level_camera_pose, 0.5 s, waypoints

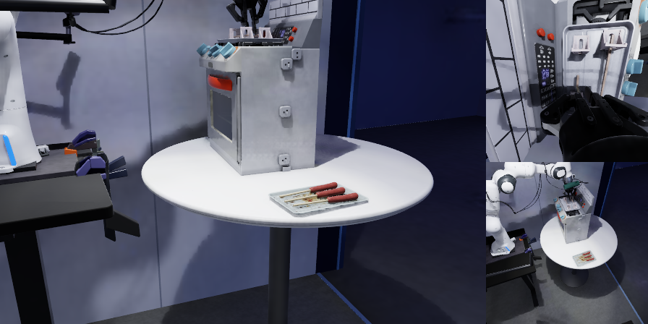R 27 -47 1296, 17 99 -1, -94 16 -30, 20. Camera 367, 0 29 96, 100 0 0
R507488574517599499406516470020

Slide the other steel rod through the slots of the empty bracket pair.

R509491575520598499406519472021
